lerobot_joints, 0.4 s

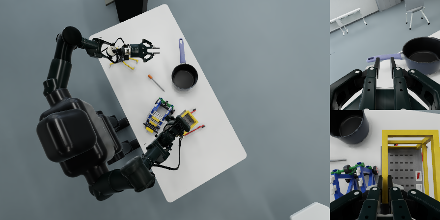R joints 131 -15 -63 93 -10 15 0, 442 -131 246, 41 23 -88, 24 -96 -14, 10. L joints -61 48 11 -80 -78 -23 -14, 536 291 218, 90 -32 -28, -40 -87 -30, 24. Camera 320 -207 1512, 7 13 -99, 88 -47 0
{"right_j1.pos": 130.9, "right_j2.pos": -15.0, "right_j3.pos": -62.5, "right_j4.pos": 92.9, "right_j5.pos": -10.3, "right_j6.pos": 15.3, "right_j7.pos": 0.1, "right_grip.pos": 11, "left_j1.pos": -60.9, "left_j2.pos": 48.4, "left_j3.pos": 11.4, "left_j4.pos": -79.8, "left_j5.pos": -78.0, "left_j6.pos": -22.7, "left_j7.pos": -13.5, "left_grip.pos": 27}

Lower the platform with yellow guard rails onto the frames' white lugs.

{"right_j1.pos": 135.1, "right_j2.pos": -9.8, "right_j3.pos": -58.0, "right_j4.pos": 92.7, "right_j5.pos": -7.5, "right_j6.pos": 18.6, "right_j7.pos": -2.6, "right_grip.pos": 0, "left_j1.pos": -60.9, "left_j2.pos": 48.4, "left_j3.pos": 11.4, "left_j4.pos": -79.8, "left_j5.pos": -78.0, "left_j6.pos": -22.7, "left_j7.pos": -13.5, "left_grip.pos": 27}
